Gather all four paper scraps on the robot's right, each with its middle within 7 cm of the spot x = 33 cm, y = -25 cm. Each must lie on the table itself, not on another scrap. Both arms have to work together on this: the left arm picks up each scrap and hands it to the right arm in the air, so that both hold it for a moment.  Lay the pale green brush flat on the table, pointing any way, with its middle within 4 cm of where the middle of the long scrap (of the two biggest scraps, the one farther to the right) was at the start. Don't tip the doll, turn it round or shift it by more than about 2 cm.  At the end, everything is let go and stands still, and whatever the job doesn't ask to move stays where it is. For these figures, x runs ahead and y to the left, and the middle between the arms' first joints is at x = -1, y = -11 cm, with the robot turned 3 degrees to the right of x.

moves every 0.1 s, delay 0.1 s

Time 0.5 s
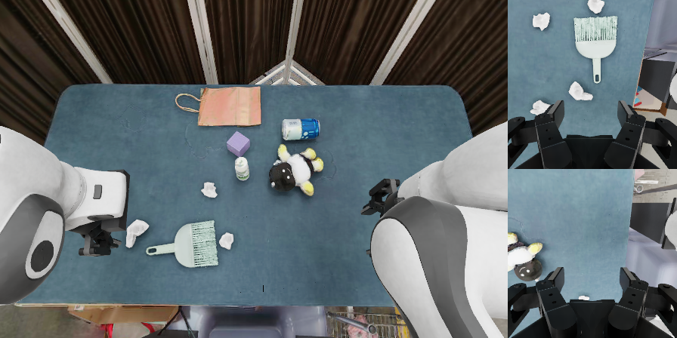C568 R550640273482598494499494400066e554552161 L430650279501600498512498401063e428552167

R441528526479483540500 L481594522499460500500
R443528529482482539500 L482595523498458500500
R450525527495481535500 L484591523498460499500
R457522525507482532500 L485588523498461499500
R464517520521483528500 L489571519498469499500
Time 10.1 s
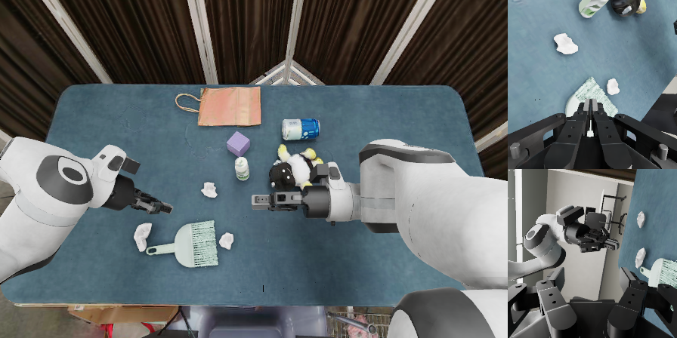C568 R498662294400500500500599514065e550559234 L446678295559580493568446450001e427547213

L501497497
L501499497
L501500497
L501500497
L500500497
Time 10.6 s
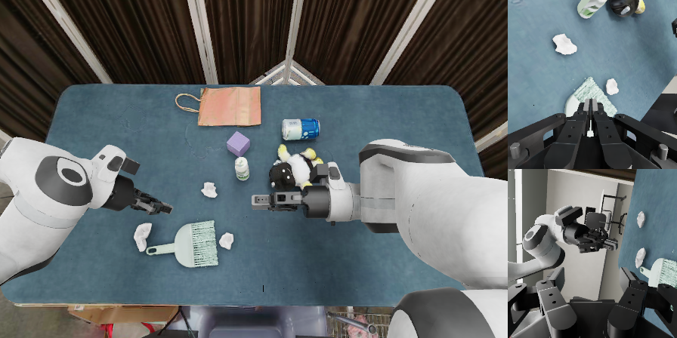C568 R498662294400500500500599514065e550559234 L446678294559580494568446450001e427547212

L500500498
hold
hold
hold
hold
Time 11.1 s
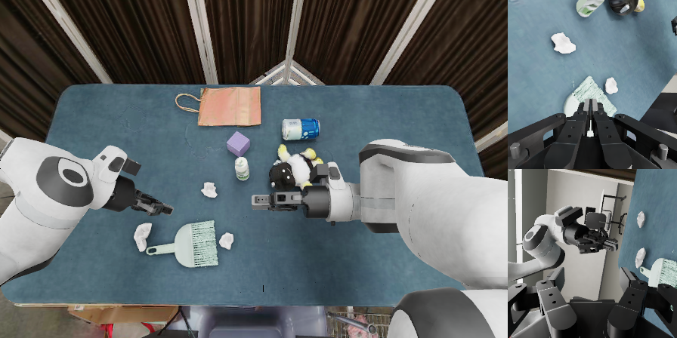C568 R498662294400500500500599514065e550559234 L447678294559581493568446450001e427547211

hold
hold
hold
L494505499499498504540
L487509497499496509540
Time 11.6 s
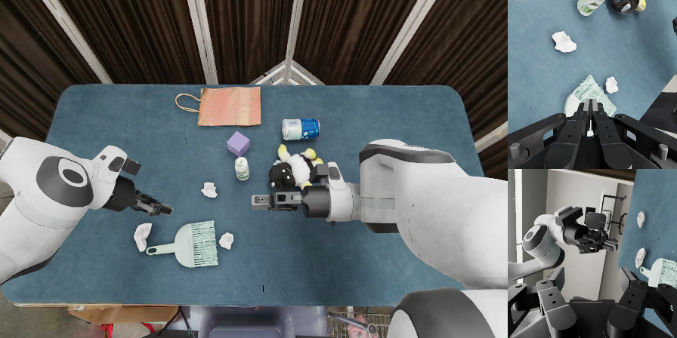C568 R498662294400500500500599514065e550559234 L446678294558581492568446451003e427547211

L472520494499491520540
L461529491499487529540
L454535487499484536540
L451538485499483539535
L457533486499484534526
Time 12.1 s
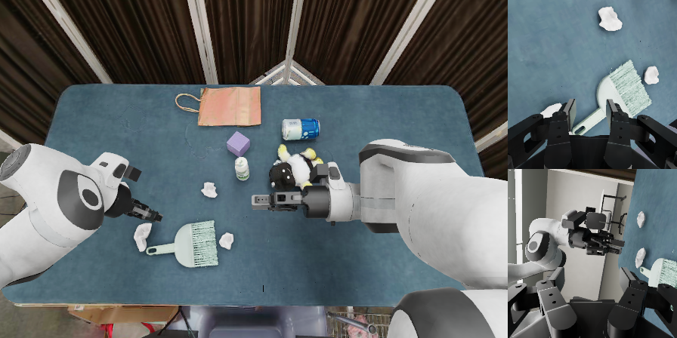C568 R498662294400500500500599514065e550559234 L433687292530595496588471462041e428547210

L463528488500486528518
L475520493500490517510
L484515497500493509500
L493510500500496503500
L496508502
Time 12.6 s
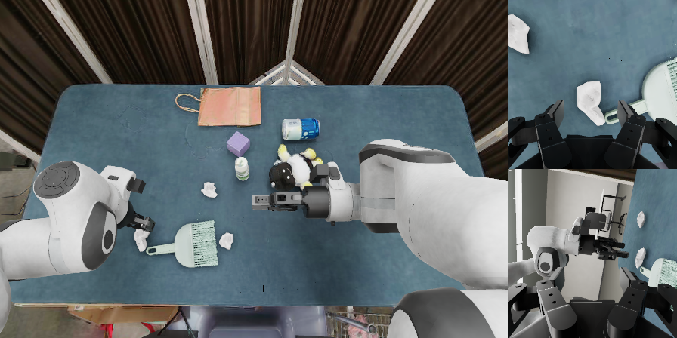C568 R498662294400500500500599514065e550559234 L422694288501600499597499474063e428547211

L498507502
L498507502
L498507501
L499507501
L499505501
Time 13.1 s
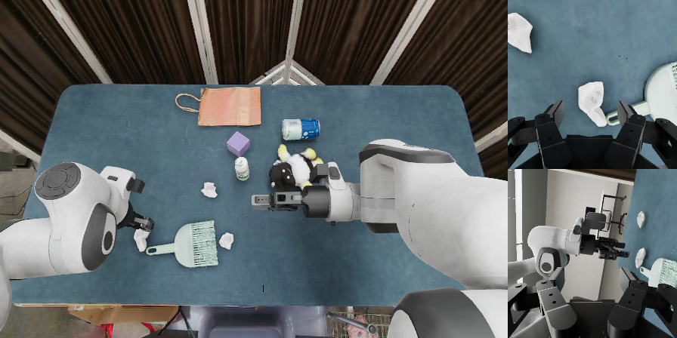C568 R498662294400500500500599514065e550559234 L421695288500600499597499475063e428547211

L500503502
L500501502
L500499503
L500498503
L500498503
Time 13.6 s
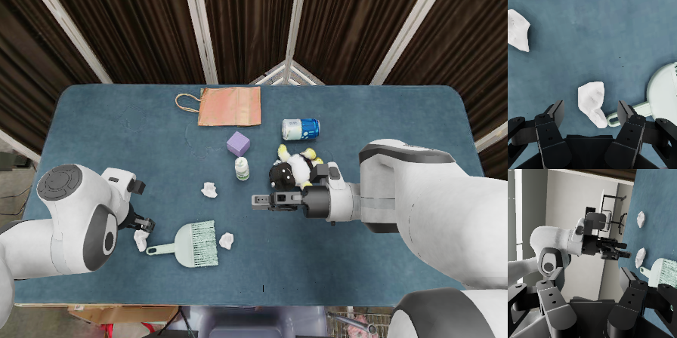C568 R498662294400500500500599514065e550559234 L421696288501600499597499476063e428548213

L500498502
hold
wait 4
L501505498
L501509498499499500500
L501518498
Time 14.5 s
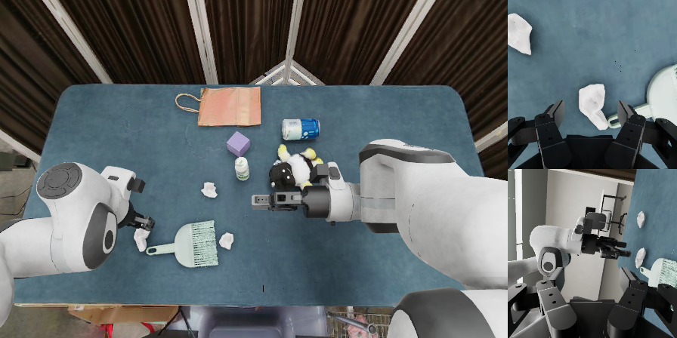C568 R498662294400500500500599514065e550559234 L421696289500600499597499476063e427548214

L501526499500498500500
L501531501
L500534502
L499531502
L498527503
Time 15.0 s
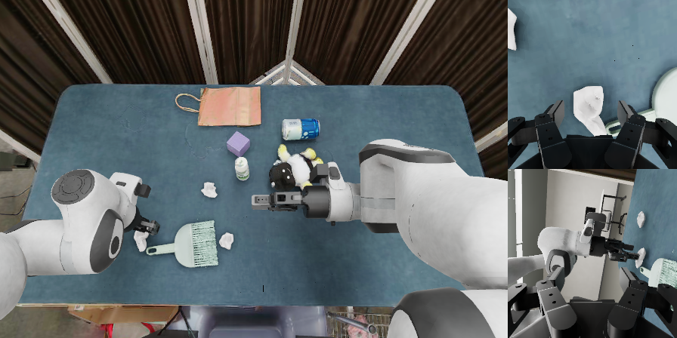C568 R498662294400500500500599514065e550559234 L422704288500600497597499477063e425550221

L498518504
L498511505
L499505505
L499502505
L499501504
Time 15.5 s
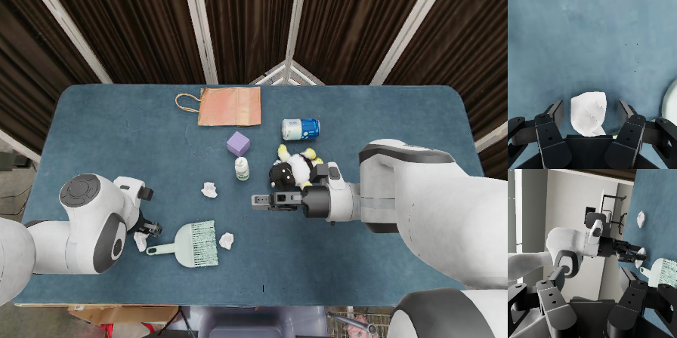C568 R498662294400500500500599514065e550559234 L422710288501600497597499477063e423553229

L499500503
L500501502
hold
hold
hold
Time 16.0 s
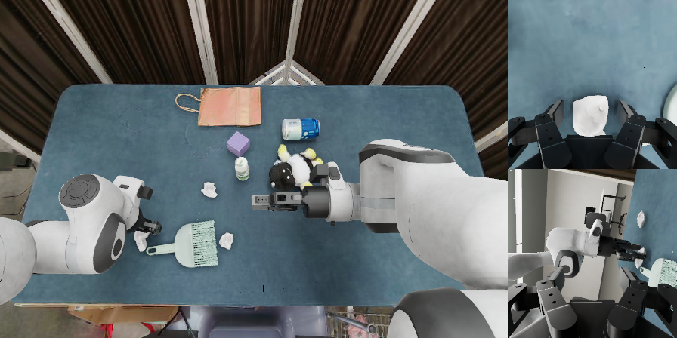C568 R498662294400500500500599514065e550559234 L422710289500600498597499477063e423553229

hold
hold
hold
L500499499500500500460
L500499499500500500460
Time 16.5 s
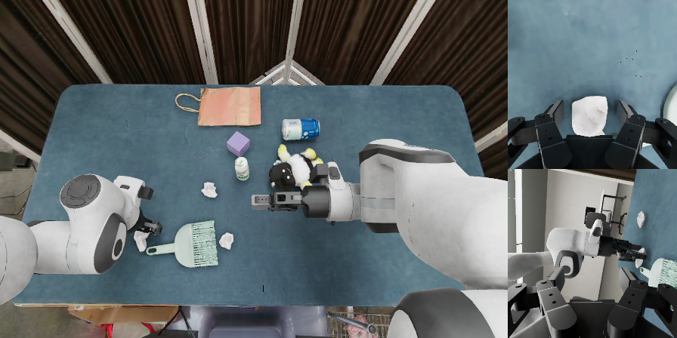C568 R498662294400500500500599514065e550559234 L422710289500600499597499477061e423553229

L500499499500500500460
L500499499500500500460
L500499499500500500460
L500499499500500500466
L500499499500500500471
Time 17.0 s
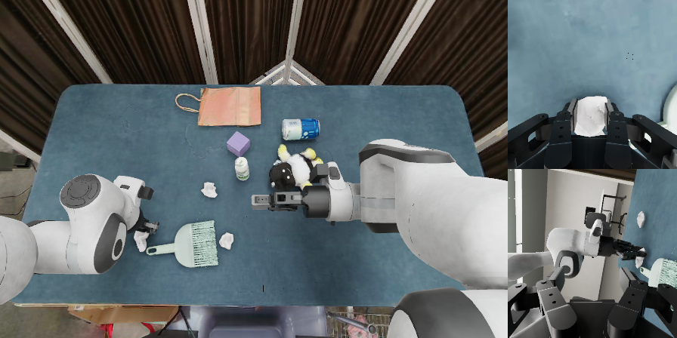C568 R498662294400500500500599514065e550559234 L422710289500600499597499477029e423553229

L500499499500500500471
L500499499500500500471
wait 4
L500493499
L500486500
L500470500
L500456499
L507447499500500494490
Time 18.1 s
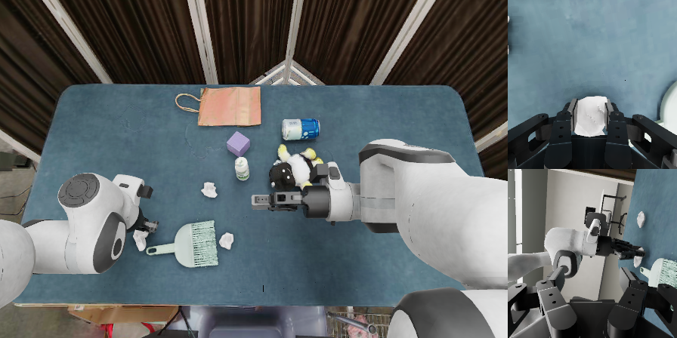C568 R498662294400500500500599514065e550559234 L422707289500600499598500478029e424552226

L515442500500501488490
L533445501500501476490
L549450504500502467490
L563454510501503458490
L569457516502503453490
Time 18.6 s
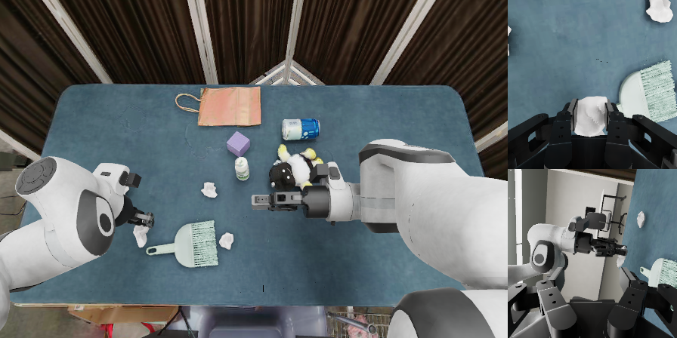C568 R498662294400500500500599514065e550559234 L430689289522598498596478481029e429547209

L571459521502503450490
L571459524503503449490
L570460526503502449490
L570463528503502449490
L569464529503501449490
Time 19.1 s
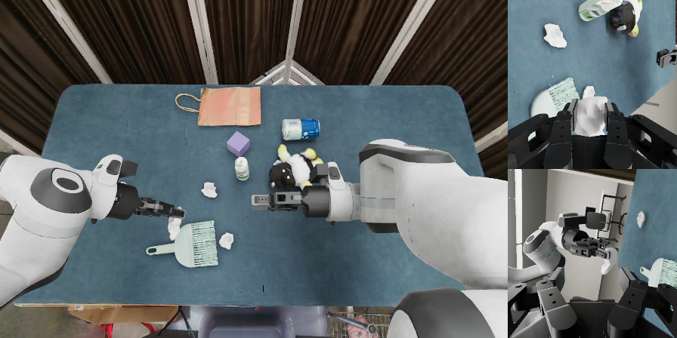C568 R498662294400500500500599514065e550559234 L456674291573568497567428481029e427547210

L568465530503501449490
L562468529503500452490
L556471529504500455490
L542479526504500465490
L530485524504499474472
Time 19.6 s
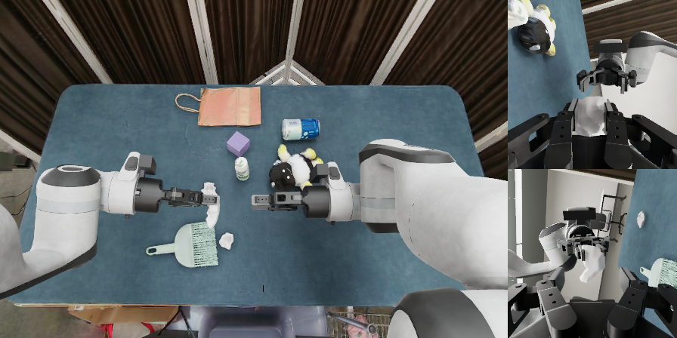C568 R498662294400500500500599514065e550559234 L479661295598518496517403483028e424552227

L517491521504499484472
L509493518504499490472
L504493516504499493490
L503492514505498494490
L503493513504498494490
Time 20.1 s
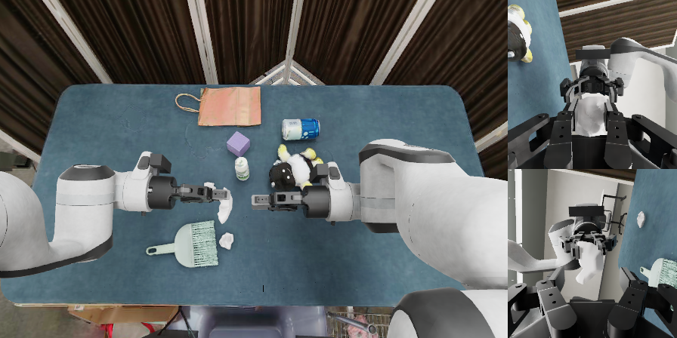C568 R498662294400500500500599514065e550559234 L484660297600505495504401483028e423556236

L503493512504498495490
L502496511503499496490
L502498508502499497490
L501500504
hold
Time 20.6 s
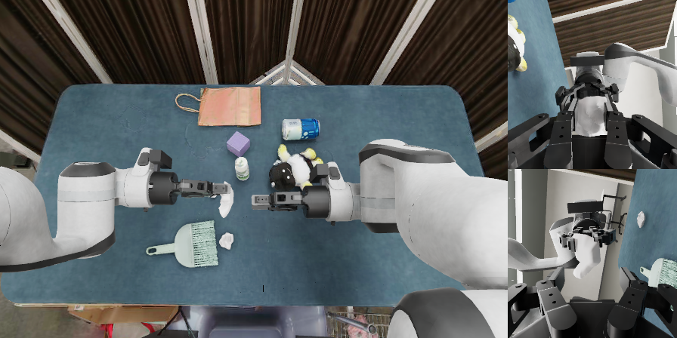C568 R498662294400500500500599514065e550559234 L485658301600500497500402480028e423557237

hold
hold
hold
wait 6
R495499499498501500500
R491499498496501500500
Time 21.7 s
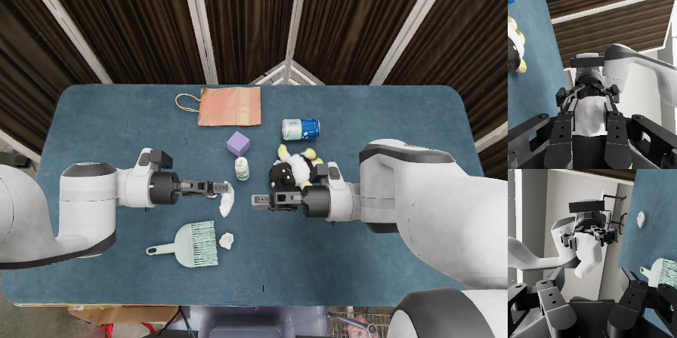C568 R498662294400500500500599514065e550559234 L485658301600499497499402480028e422558238

R482498498495501500500
R474496497494502500500
R468495499495503500500
R466495499497503501500
R469495499498504501500
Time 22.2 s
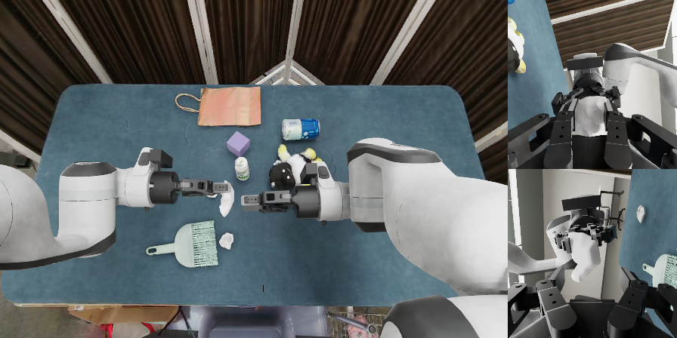C568 R491662294400501498501600508065e548559233 L485658301600499497499402479028e422557238

R474496499499504501500
R484496500499504501500
R491496500499504502500
R496496501499505502500
R498497501499505502500
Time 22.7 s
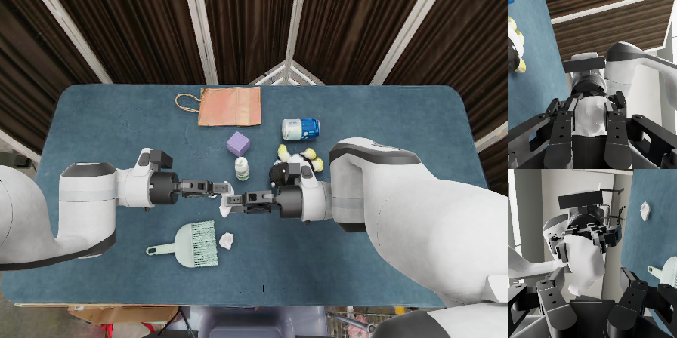C568 R484662293400502497501600507065e545558233 L485658301600499497499402480028e422557238

R499497501500505501500
R499497500500504501500
R499497500500504501500
R498496500500504502500
R499497500500503501500
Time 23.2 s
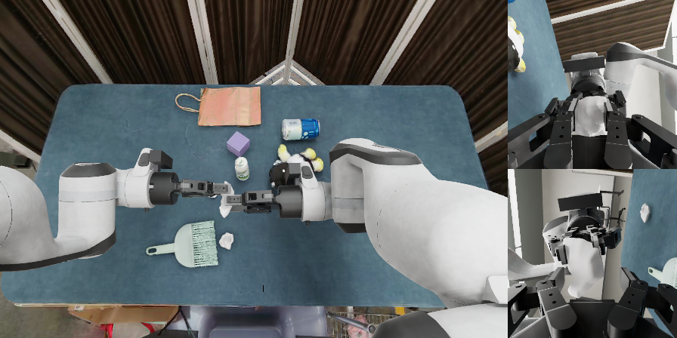C568 R483661294400501499501600507065e545558232 L485658300600499497499402480028e422557238

R500498499
R501498500500501500460
R501499500500501501460
R501499501500501501460
R501500501500500500460
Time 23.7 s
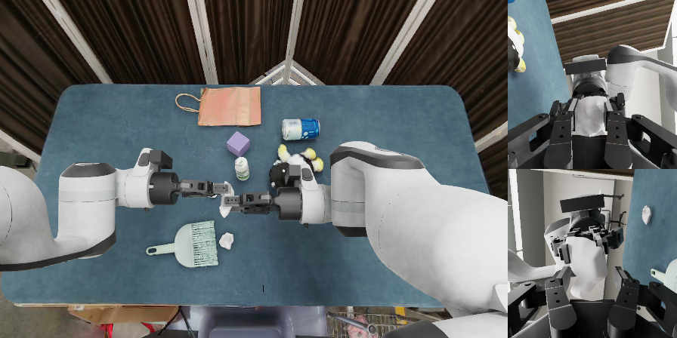C568 R483661293400500501501600506048e546557231 L485658301600499497499402480028e422557238

R501501501501500500460
R501502500500500500467 L501498500
R501503500500500500470 L502498499
R501503500500500500470 L501498499
R501503500500500500470 L501498499
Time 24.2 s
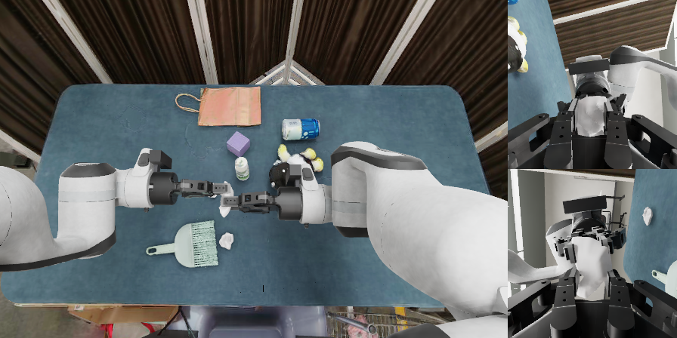C568 R483660293400500502500600506030e546557231 L484658301600500498500402480028e422557238

R501503500 L501498499
R501503500 L501498500
R501503500 L501498500
R501503500 L501498500
R501503500 L501498500
R500503500 L501498500
R500503500 L501498500
R500503500 L501498500
R500503500 L501498500
R500503500 L501498500
R500503500 L501498500
R500503500 L501498500
R500503500 L501498500
R500503500 L501498500
R500503500
R500503500
R500503500
R500504501 L500498500500501499540
R500504501 L500498500501500499540
R500504501 L500498500500500499540
R499504501 L499502501500500501533
R499503501 L498505502500499502525
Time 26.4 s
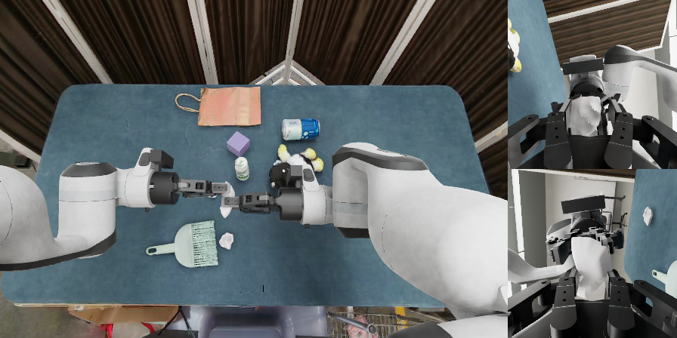C568 R483660293400500502500600506030e546557231 L485656300600497496497402480048e422557238

R499501501 L497508503500499503517
R498498502 L496509504500498504509
R498495503 L496509504500498504500
R498493503 L497509503500499504500
R498494502 L498507502
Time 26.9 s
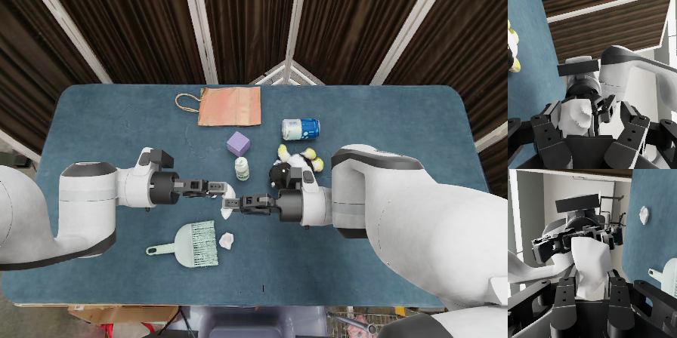C568 R484662293400500502501600506030e546558232 L485656300600498496497402480069e422557238

R498495500 L499504501
R498496499 L500503500
R498496498 L500501499
R499496498
R505497498 L494500499
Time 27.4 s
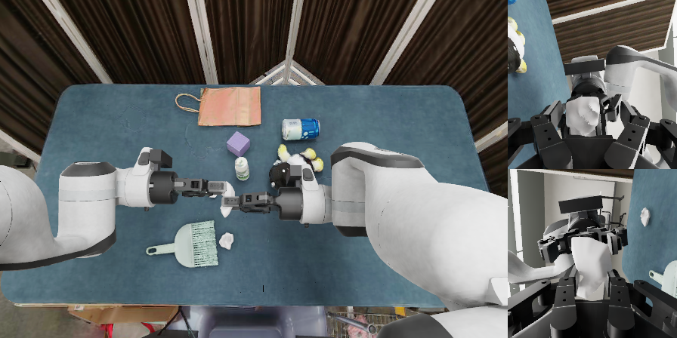C568 R483661294400500502500600507030e546558232 L485658301600500497500402480069e422557237

R512497498 L488501499
R522500496497499493490 L479506501501501507500
R531504493494499487490 L472511503501501513500
R533509489489499476490 L474520507502501525500
R531510484485500468490 L479526509502502534500
R526511479482500461490 L486529510503503541500
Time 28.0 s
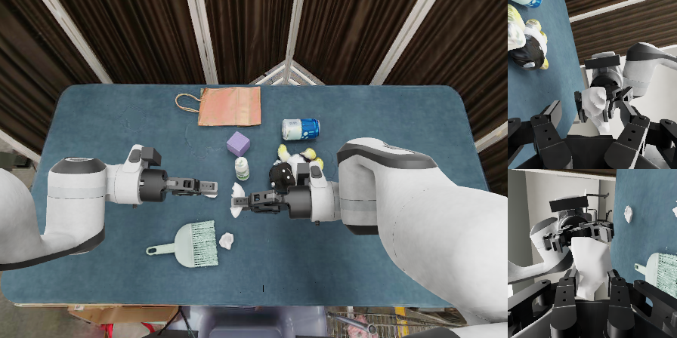C568 R490665294401515501515599501030e548556228 L477664303599516497515403479069e422556235

R521510474481500458490 L491530510503504545500
R518511472481500456490 L494531510503504547500
R517513472481500456490 L494532510503504547500
R518516473481501455490 L493534510503503547500
R520519474481501455490 L491536510503503546500
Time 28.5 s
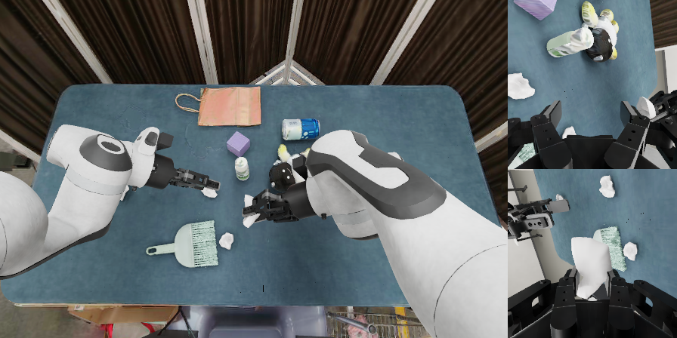C568 R498670288422562489563575481030e550548210 L472677309572569496566429474069e429552227

R522522476481502455490 L490538509503503546500
R523523477482502455490 L489539509502503546500
R526527478487508458472 L490539508502502542500
R528531478493512460472 L490539508501501538500
R534540473503520465472 L492532507501500527500
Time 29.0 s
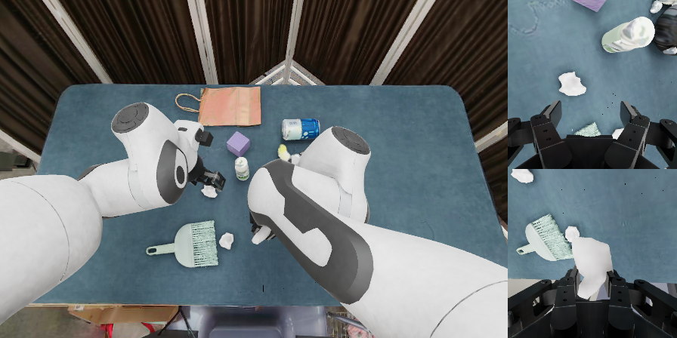C568 R505677279465590473591526468028e549547204 L469689313521598498593480468069e436552227

R541547465512526469490 L493525507500500518500
R543547459517527475490 L494517505500500509500
R542542455519526479490 L493511503499500505500
R533527463515520486490 L494508502
R525516473510514491490 L495506500
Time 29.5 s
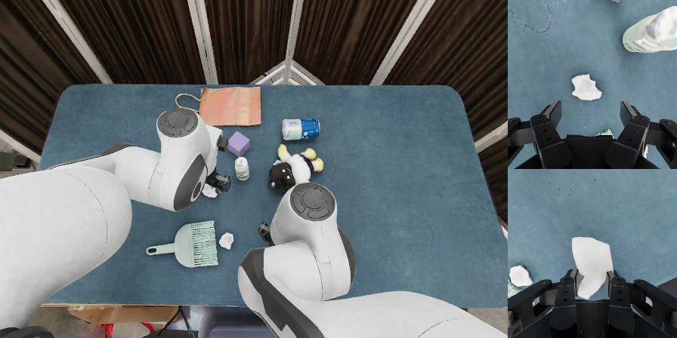C568 R516693270494600493583501444028e548547201 L468694315502600499595498468069e440555232

R517506484506509495490 L497506499
R513501493503505497490 L498506498
R510499496502503498490 L499506498
R509500496 L499505499
R508501495 L499503500
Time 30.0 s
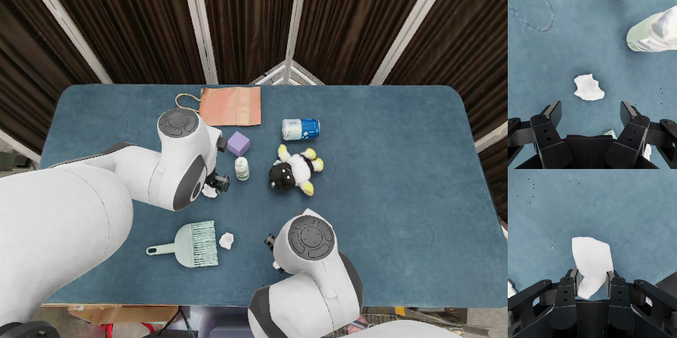C568 R519696266499600500577501437028e549546198 L467695315501600499595499467069e440555233

R508502494
R507501494
R504501496
R502500498 L500498499
L500498498
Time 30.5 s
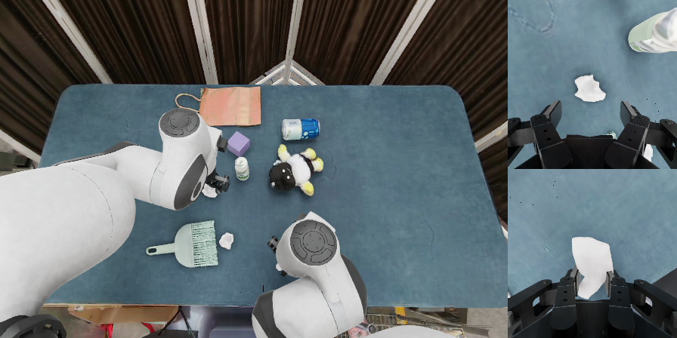C568 R521696265500600500577500436028e549546197 L467696315500600499595499467069e440556234

L500499498
L500499498
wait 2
R500505501 L500503500
R500509501 L500507500
R500518501 L500517500
R500527500 L500526501
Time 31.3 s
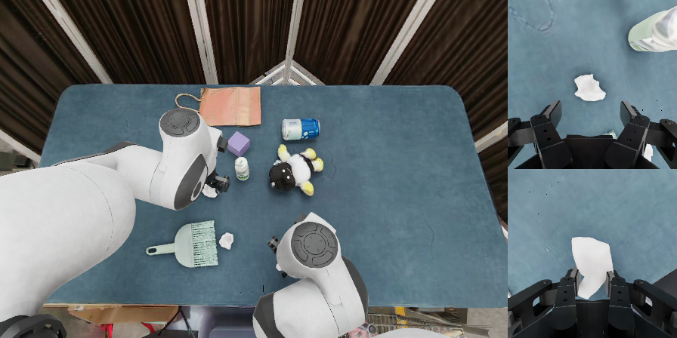C568 R521696265500600501577501436028e549546197 L467697315500600498595499467069e441556234

R500534500 L500533502
R499537500 L501536504
R499533500 L501533505
R498527501 L502528506
R498519503 L502519507
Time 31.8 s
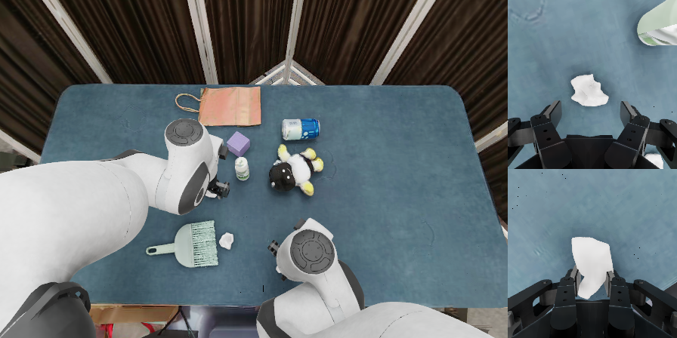C568 R522704264500600502577501436028e546548206 L466706314499600497595499467069e442559239

R498512506 L502511507
R498508507 L502506507
R498506507 L502503506
R498506506 L502503505
R499506506 L502504505
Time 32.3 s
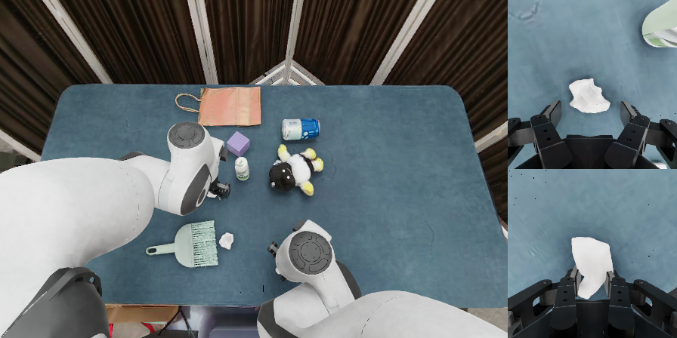C568 R521707263500600501577501436028e544549211 L466709314499600497595500467069e443561242

R499506505 L501504503
R500505504 L501504502
R500504502 L501502501
R501502501
hold
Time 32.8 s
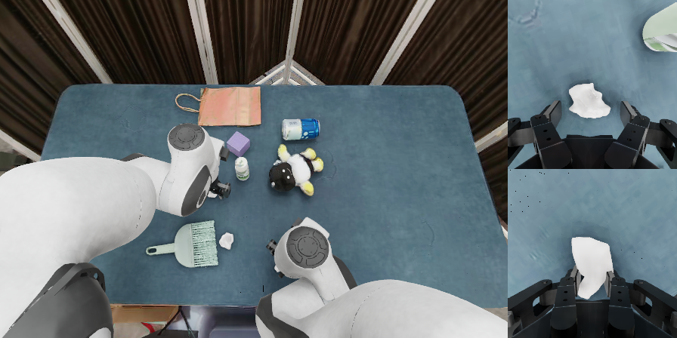C568 R521708265500600500577500436028e543550214 L466710315500600498595500467069e443562243

hold
R500498499
R500498499
R500498499
R500498499
R500498499
R500498499
R500498499
R500498499500500500539 L500500499500501500460
R500498499500500500539 L500500499500501500460
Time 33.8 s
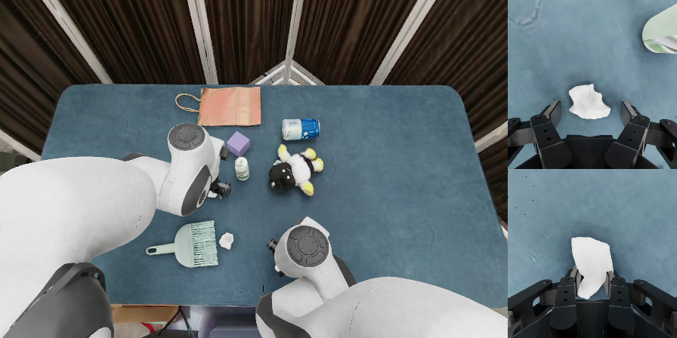C568 R521709265500600500577500436028e543550214 L467710316500600499595500467067e443562243

R500498499500500500539 L500500499500501500460
R500498498500500500530 L500500499500500500460
R500499498500500500521 L499500499500500500460
R500499497500500500512 L499500499500500500460
R500500497 L499500499500500500464
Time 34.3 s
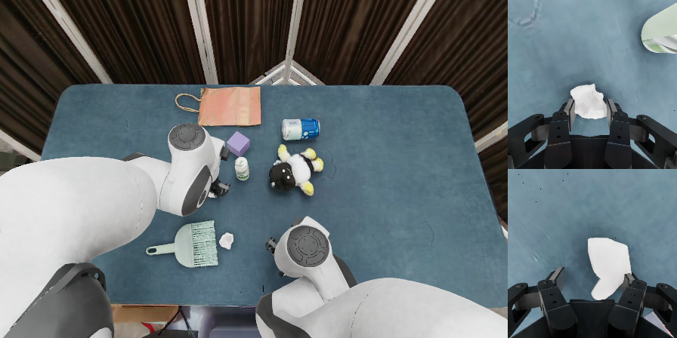C568 R521708265500600500577500436065e543550214 L467710316500600499594500467036e443562243

R500500498 L499500499500500500464
L499500499500500500464
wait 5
R500494500 L499493499
R500487500 L499487499
R500472500 L499471499
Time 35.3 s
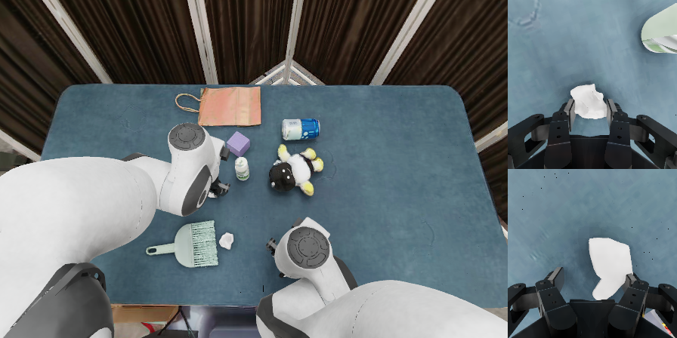C568 R521708265500600501577500436066e544549212 L467710316500600499594500467036e443562242

R500458499 L500456498
R496445504495497503500 L503444493498505496490
R492438509491495507500 L506438488497509493490
R483436523483490514500 L512439478495518486490
R476437536476487521500 L516444470493525480490
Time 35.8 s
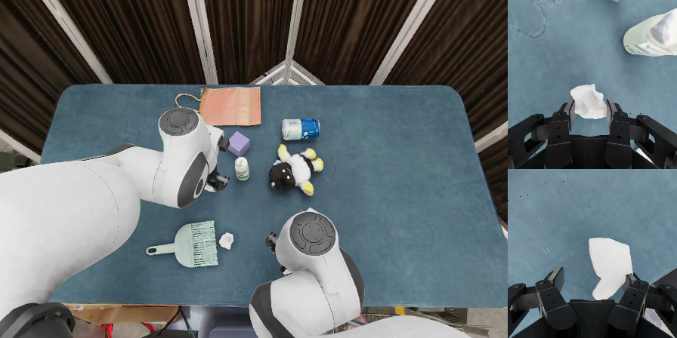C568 R520694266498600495577498436066e549546198 L469696316505600497592495462036e440556234

R472446543477486528500 L518450465494529474490
R471456547480487533500 L518455465496530471490
R475471543491490538500 L516462469503526468490
R478483538500494541500 L514467472508521465490
R483489532507498543500 L512472476514515462490
